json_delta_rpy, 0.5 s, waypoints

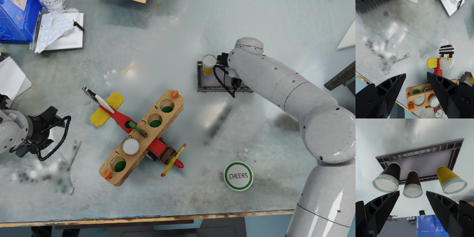R 643 -230 146, 48 -14 -87, 27 96 0, 63. L 380 339 237, 24 -11 -96, 74 -62 26, 59. Camera 120 6 1026, 34 -2 -94, -5 -100 0

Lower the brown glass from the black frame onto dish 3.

{"right": {"position": {"x": 14.3, "y": -2.5, "z": -26.3}, "rotation": {"roll": -0.1, "pitch": -0.3, "yaw": 1.0}, "grip": 0.71}, "left": {"position": {"x": 0.1, "y": -0.2, "z": 0.2}, "rotation": {"roll": 0.1, "pitch": 0.0, "yaw": 0.0}}}
